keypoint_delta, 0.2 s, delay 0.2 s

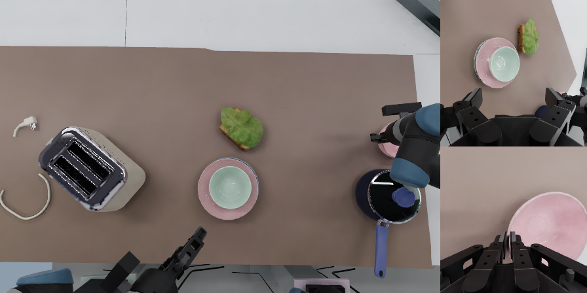R 559 810 146, 22 98 1, 98 -22 5, 6. L -57 543 -124, 38 80 46, 55 -60 58, 85. Camera 875, 1 99 15, 100 -1 0

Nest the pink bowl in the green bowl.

R498488500506499501494502500 L500500500503497502498503497
